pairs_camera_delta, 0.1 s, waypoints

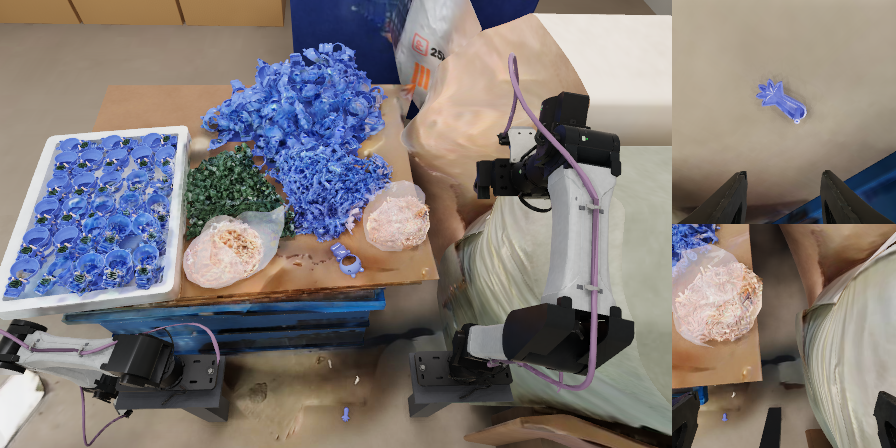R 321 -72 747, -2 9 100, 100 1 2, 90. L -539 497 1168, 11 43 89, -68 -62 39, 38. Camera 1335, 3 -55 -83

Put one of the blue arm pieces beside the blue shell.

R: position x=+0 y=+0 z=+0 | L: position x=+0 y=+5 z=+11 rotation rx=-0.3 ry=-0.7 rz=-0.2 grip=-1
